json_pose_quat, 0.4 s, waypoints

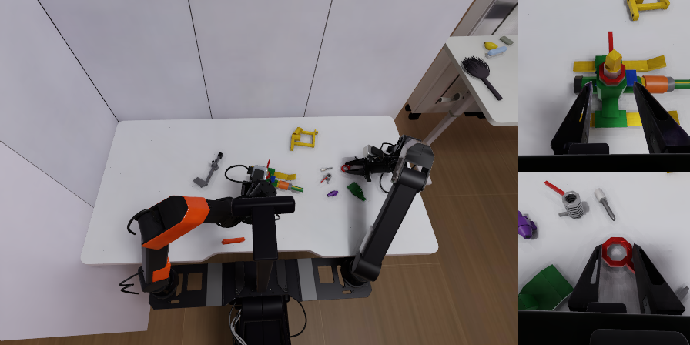R 364 -354 23, 23 84 -49, 96 -28 -4, 31. L 284 -20 102, 82 -27 -51, -31 -95 1, 43. Camera -144 24 921, 49 -3 -87, -5 -100 1
{"right": {"position": [0.364, -0.354, 0.023], "rotation": [0.316, -0.697, -0.508, -0.396], "gripper": 0.031}, "left": {"position": [0.284, -0.020, 0.102], "rotation": [0.082, 0.859, -0.132, 0.488], "gripper": 0.043}}

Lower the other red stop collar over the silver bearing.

{"right": {"position": [0.366, -0.356, 0.049], "rotation": [0.308, -0.694, -0.513, -0.400], "gripper": 0.001}, "left": {"position": [0.284, -0.020, 0.103], "gripper": 0.044}}
